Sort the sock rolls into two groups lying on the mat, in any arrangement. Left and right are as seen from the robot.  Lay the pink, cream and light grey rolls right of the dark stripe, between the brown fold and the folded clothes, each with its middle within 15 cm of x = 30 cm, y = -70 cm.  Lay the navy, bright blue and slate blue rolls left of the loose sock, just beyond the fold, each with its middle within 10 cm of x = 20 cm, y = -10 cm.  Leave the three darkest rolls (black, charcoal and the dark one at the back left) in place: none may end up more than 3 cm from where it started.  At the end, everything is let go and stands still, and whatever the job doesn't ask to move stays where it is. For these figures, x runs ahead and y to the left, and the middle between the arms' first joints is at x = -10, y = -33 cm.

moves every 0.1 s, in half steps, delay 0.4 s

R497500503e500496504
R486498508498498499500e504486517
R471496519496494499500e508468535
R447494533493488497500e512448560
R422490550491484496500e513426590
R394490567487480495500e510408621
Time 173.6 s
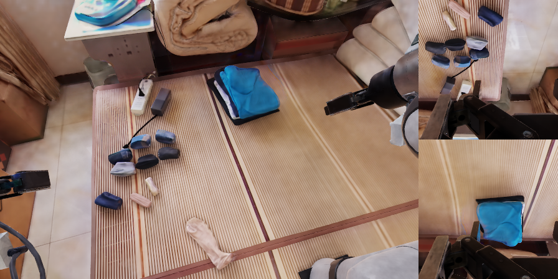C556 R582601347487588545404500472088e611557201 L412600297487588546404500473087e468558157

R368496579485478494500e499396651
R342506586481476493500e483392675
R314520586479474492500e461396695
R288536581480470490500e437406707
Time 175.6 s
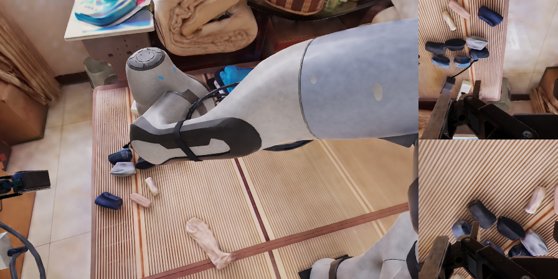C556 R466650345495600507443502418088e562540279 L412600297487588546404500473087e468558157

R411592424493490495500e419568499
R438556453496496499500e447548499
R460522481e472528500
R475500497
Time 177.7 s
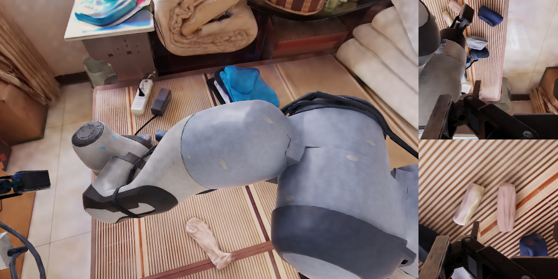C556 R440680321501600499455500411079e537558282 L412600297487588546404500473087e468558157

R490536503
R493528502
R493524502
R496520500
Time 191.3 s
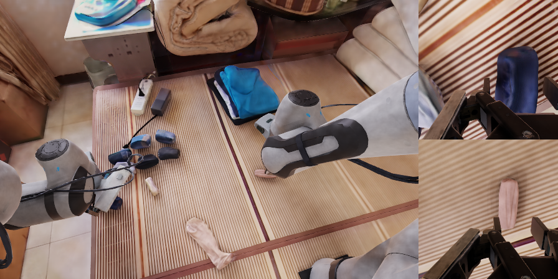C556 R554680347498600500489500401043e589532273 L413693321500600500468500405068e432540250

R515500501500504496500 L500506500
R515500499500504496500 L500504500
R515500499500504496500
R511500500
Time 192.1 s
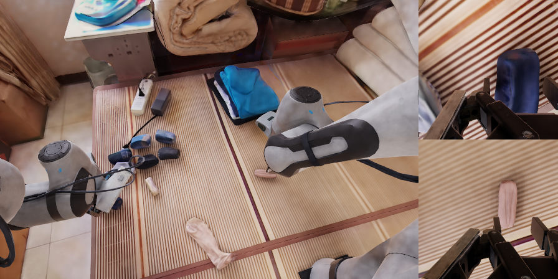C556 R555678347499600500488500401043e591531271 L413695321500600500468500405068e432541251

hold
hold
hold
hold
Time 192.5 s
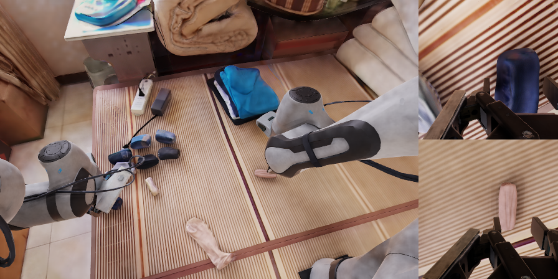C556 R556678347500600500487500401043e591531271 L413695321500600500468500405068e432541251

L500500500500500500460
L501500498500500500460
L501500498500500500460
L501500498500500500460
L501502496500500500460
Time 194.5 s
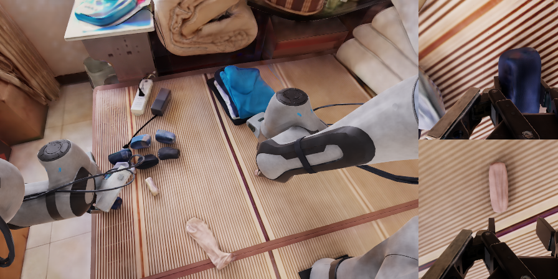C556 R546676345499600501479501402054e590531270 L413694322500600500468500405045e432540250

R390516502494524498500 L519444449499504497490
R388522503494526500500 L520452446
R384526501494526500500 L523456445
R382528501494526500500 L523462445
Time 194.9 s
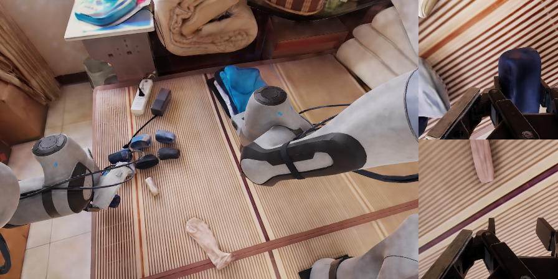C556 R534672343499600502470502405054e588531270 L414688321499600500469500405045e436537246

R383530499494524500500 L523464445
R382530496492524499500 L522468446
R380530495492524499500 L524470447
R380530495492526499500 L525472450503504499490
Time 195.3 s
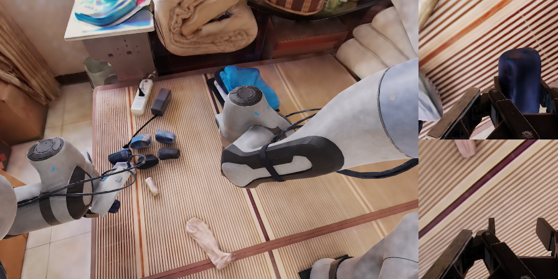C556 R519670342499600503458502409054e582532272 L416684315500600499468499405045e440534239

R379532493494526500500 L525474450
R379534493494526500500 L526476452504504500490
R378534490493524502500 L526480454506504500490
R378536490491524501500 L525486456506504500490
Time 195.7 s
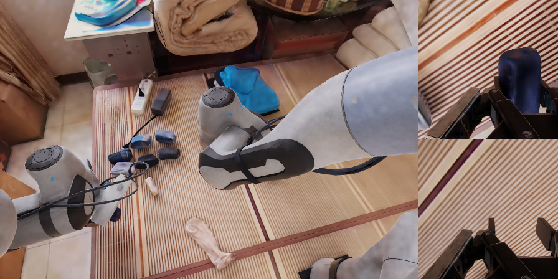C556 R505670341500600503448503415054e575534275 L419684308500600498468498405045e444533235

R378536490491524501500 L524490458506504500490
R378540488492524499500 L523496462
R376542488492524499500 L520502465
R375548485491524501500 L517508472
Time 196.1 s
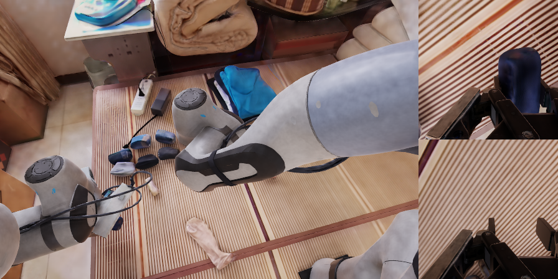C556 R490669339500600504438503421054e567537277 L422684301500600498467498406045e447532231

R375550487491524501500 L515514478
R404550489491518501500 L511508487
R410552490491518501500 L508514495
R417552488491516501500 L506518500
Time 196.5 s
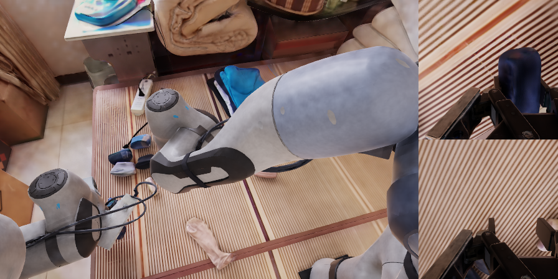C556 R476669338500600504430503429054e559541279 L425687295500600498466498406045e448532229

R419552487491516501500 L506522502
R435548486491512501500 L504520501
R439550486489508500500 L501518503
R444550485489506500500 L499516504
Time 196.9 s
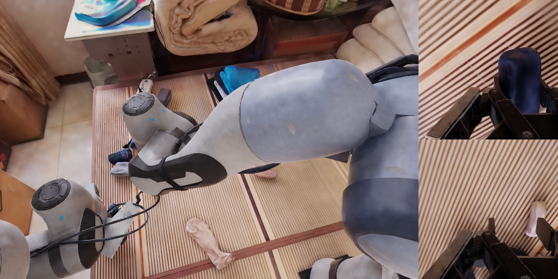C556 R466670337500600504424503435054e553545280 L426689293500600500466499406045e448532229

R445550486491504501500 L497512503
R447550487491504501500 L496510505
R451550484491502501500 L494510504
R452550484489502500500 L493508506
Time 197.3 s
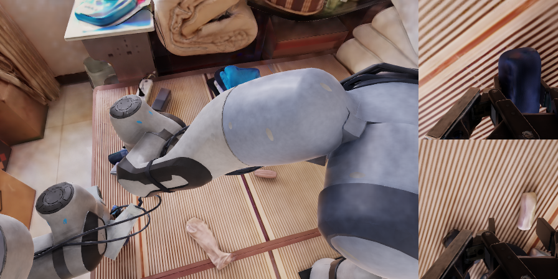C556 R459672337500600504421503439054e548549281 L427692292500600500465500406045e446532233

R454548485489504500500 L493508506
R454548485491504501500 L493508506
R459548485491504501500 L493506508
R466546483491502501500 L493504508
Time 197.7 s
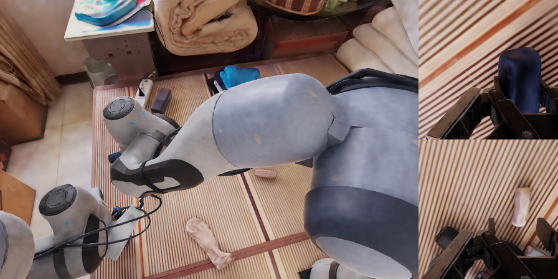C556 R455673337500600504421503439054e546550282 L427694292500600500465500406045e444533235

R472546483489502500500 L491500507
R474544484489502500500 L491500507
R476542485491502501500 L491500507
R475542486491502501500 L491500507
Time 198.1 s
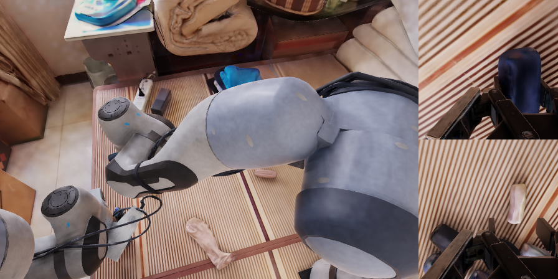C556 R452673337500600504421503439054e544552282 L427695292500600500465500406045e443533236

R479542488491502501500 L493500508
R486536492494500500500 L495500507
R494526500 L498500506
R499512502
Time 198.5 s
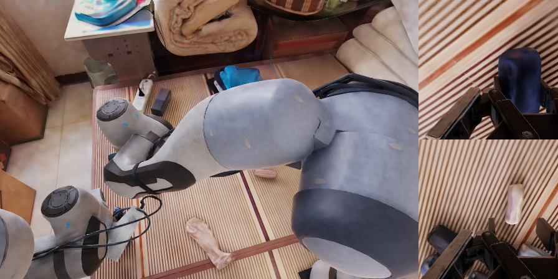C556 R451674336500600503420502440054e543553283 L427695292500600500465500406045e443533237

hold
R504492501
R504490500
R505492498
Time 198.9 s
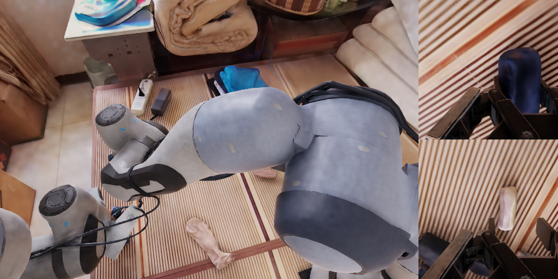C556 R448680335500600500419501441054e540556284 L426695293500600501466501406045e442534237

R506492496
R506492496
R506492496
R508494496
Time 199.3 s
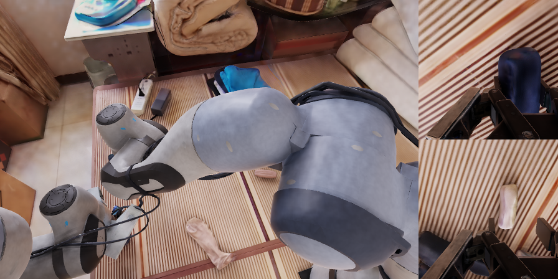C556 R448680336500600500420500440054e539557284 L426695293500600501466501406045e442534237

R508496496
R508500496
R508502496
R508502496
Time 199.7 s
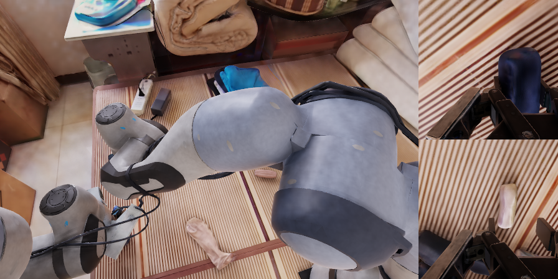C556 R448679336500600500420500440054e539557284 L426695293500600501465501406045e442534237

R505502498
hold
hold
hold
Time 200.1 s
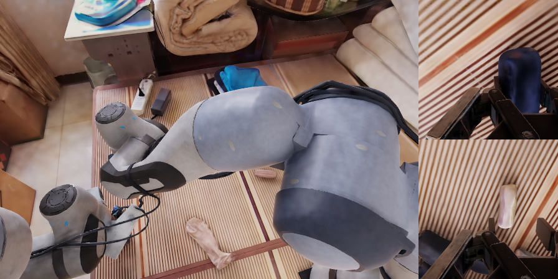C556 R448679335500600500420500440054e540557284 L426695293500600501465501406045e442534237

hold
hold
L501500498498500499520
L501500498498500499520
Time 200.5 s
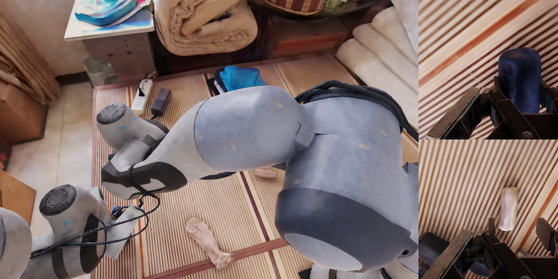C556 R449679335500600500420500440054e540556284 L426695293500600501465501406045e442534237

L501500498500500500520
L500498500500500500513
hold
hold
hold
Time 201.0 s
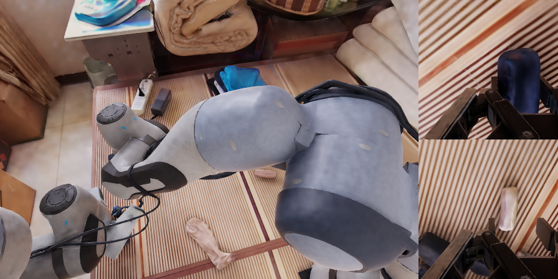C556 R449679335500600500420500440054e540556284 L426695293500600500465500406051e442534237

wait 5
L499474502
L499448502
R495522502500506500500 L493426495
R489546507500512500500 L485408488
R489564507500512500500 L472410472502500505500
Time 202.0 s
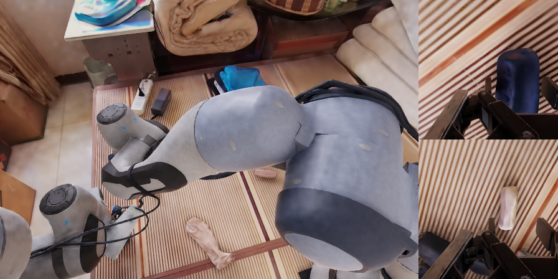C556 R449679335500600500420500440054e540556284 L426695293501600500465500406064e443533236

R489578507501510498500 L464418461504500506500
R493584506501508498500 L453434459506500507500
R494576504501508498500 L456452453505500504500
R492556504501508498500 L463470452
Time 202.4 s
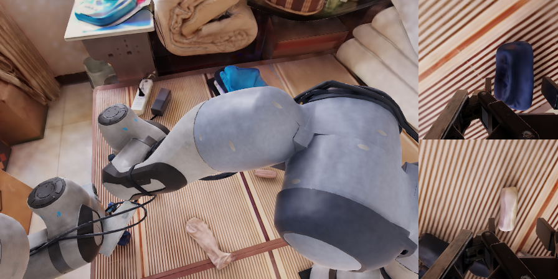C556 R448680335499600500419499441054e539557284 L425688292503600498465499406064e447532230

R490532505501508498500 L474482460
R490518505502506501500 L478488466
R488512504502506501500 L482490470
R490512503502506501500 L481490471
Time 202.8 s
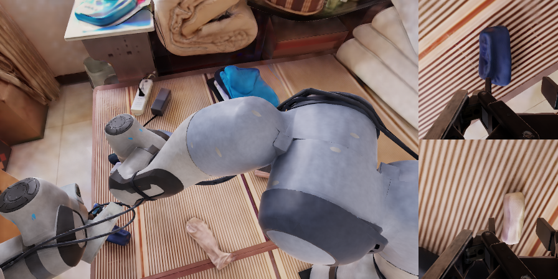C556 R449690335500600499419500442054e536561286 L418680289501600500465500406064e454531218

R493516502500506500500 L481490471
R494518500501506498500 L481488471
R496520500501506498500 L481488471
R496520500500506500500 L482488470
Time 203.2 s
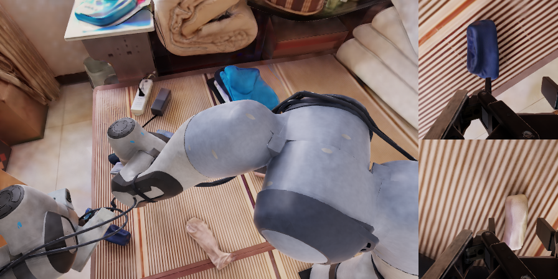C556 R449692335500600500419500442054e535562286 L415679285501600500465500406064e455531215

R494518500500506500500 L485488473
R494516500500506500500 L489488477
R493514502500506500500 L494490481
R493512502500506500500 L496490482
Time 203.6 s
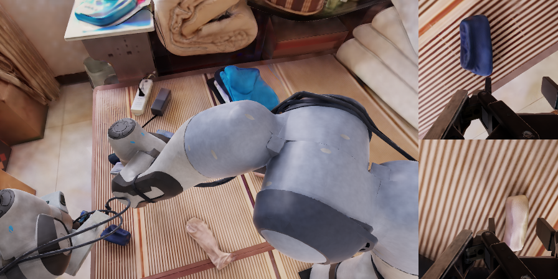C556 R449693335500600500419500442054e535562286 L413679284502600500465501406064e455531215

R493512502500506500500 L496490482
R493512502 L496490483
R493508502 L495490485
R493504502 L498492489
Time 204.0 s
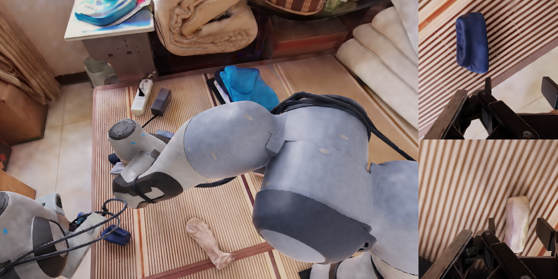C556 R450694335500600500419500442054e535562286 L411679283502600500466501406064e455531214

R491500501 L498496493
R491498501
R493498502
L500504504
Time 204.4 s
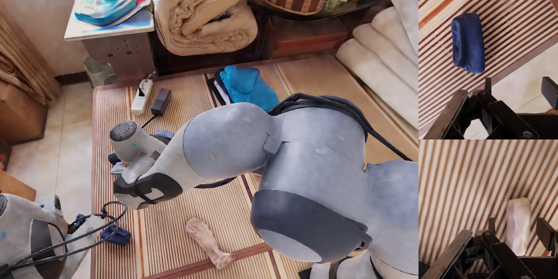C556 R450695335500600500417500444054e535563286 L411678281501600500465501406064e456531212

L500504504
L500504504
L500504504
L500504504
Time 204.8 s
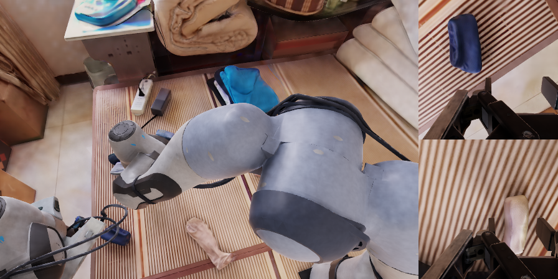C556 R449695335499600500417499444054e534564287 L411677280500600501464500407064e458531210

L500504504
L500504504
L500504504
L500504504
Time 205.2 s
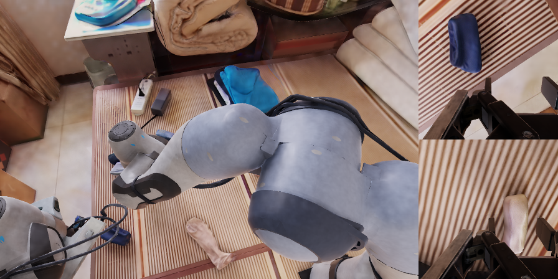C556 R448695335499600500417499444054e534564287 L411677280500600500465500406064e458531210

L500504504
L500504504
L500502504
L500502506
L500502504
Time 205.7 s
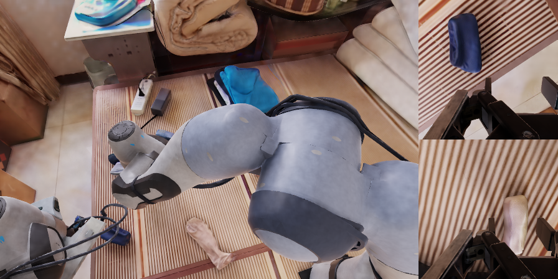C556 R448695335500600500417500444054e534564287 L411677280500600500465500406064e458531210

L500502504
hold
hold
hold
hold
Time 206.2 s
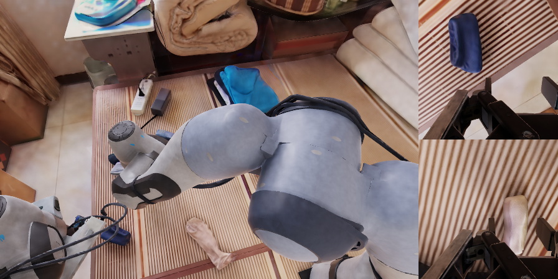C556 R448695335500600500417500444054e534564287 L411677280500600500465500406064e457531211

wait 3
R502498501501500498460
R502498501501500498460
R500498500500500500460
R500498500502500501462
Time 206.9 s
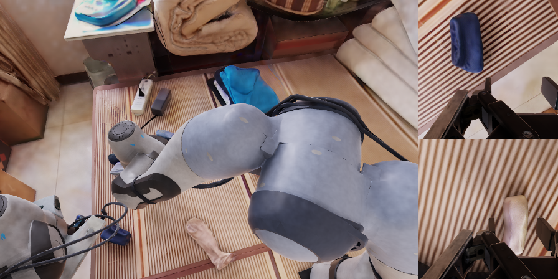C556 R448695335500600500417500444054e534564287 L411678281500600500465500406064e457531211

R500500500500500500475
R500500500500500500475
R500500500500500500475
hold
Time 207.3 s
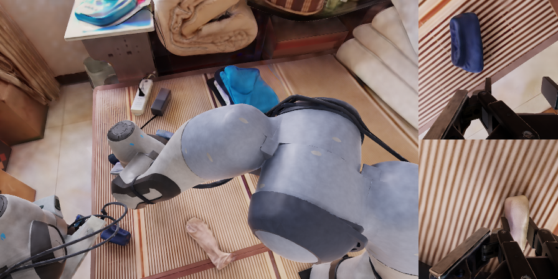C556 R449695335500600500417500444025e534564286 L411678281500600500465500406064e457531211

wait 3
R502472501
R504442501
R521422508
R540410513
R565422520
R588442522
R607466523
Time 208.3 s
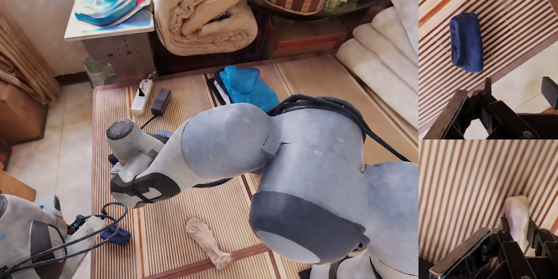C556 R448693335500600500417500444025e535563286 L411678281500600500465500406064e457531211

R615480524500494500490
R615490524499492502490
R610492524501492503490
R607494523501492503490 L505494526500496500507
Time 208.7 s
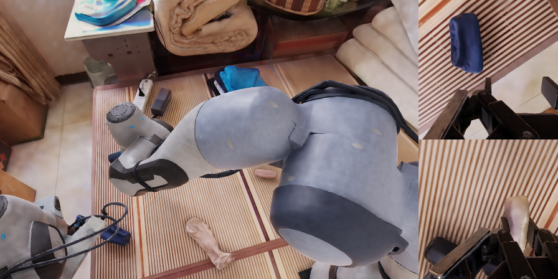C556 R453682340500600500416500446025e540556285 L411678280500600500465500406064e457531211

R604492524501492503490 L510490553500492500507
R602490523500492504490 L515488578500490500506
R602490523500492504490 L515488596498488499500
R602490523500492504490 L517492603497488497500
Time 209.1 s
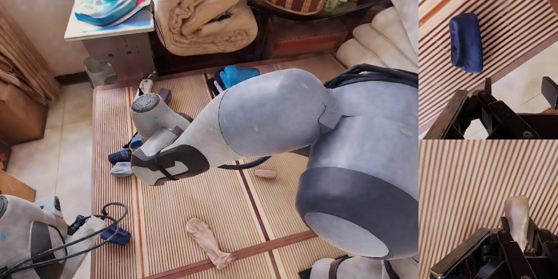C556 R468681345502600500416501446025e547551286 L411678281500600500465500406065e457531211

R600490523500492504490 L517498603496486494500
R599490522502492505490 L516502600494486493500
R597490521502492505490 L514504599494488493500
R597490520502492505490 L514504599494488493500
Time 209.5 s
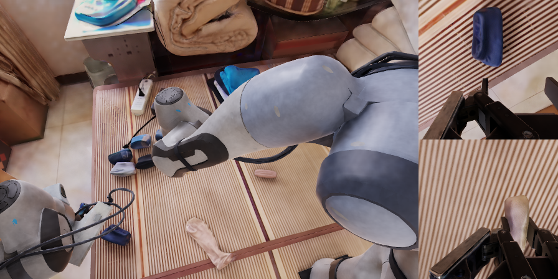C556 R482681351502600499416502446025e553547287 L413675290497600502470501405071e457531214

R597490520500492504490 L514504599494488493500
R597490520500492506490 L514506599494486493500
R597488521500492506490 L514508599494486493500
R597488521502494507490 L514508599494486493500
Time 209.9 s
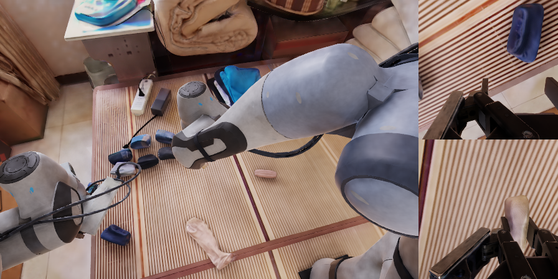C556 R496681356502600500416502445025e558545287 L416673304497600503477502403071e453531222

R595488521502494507490 L513510601494488493500
R591490519502494507490 L511510600494488493500
R589490519502492507490 L511512600493488495500
R589490519502492507490 L511512600493486495500
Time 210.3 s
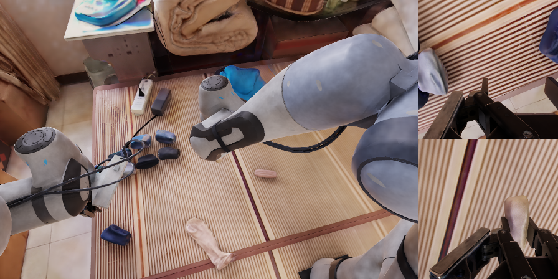C556 R508681361503600499417502444025e562543288 L418672315498600503483502401071e448531229

R591490519502494507490 L511512600493486495500
R591490519502494505490 L511512602495486496500
R588490520502494505490 L507514601495488496500
R588490520502494505490 L505514600495488496500
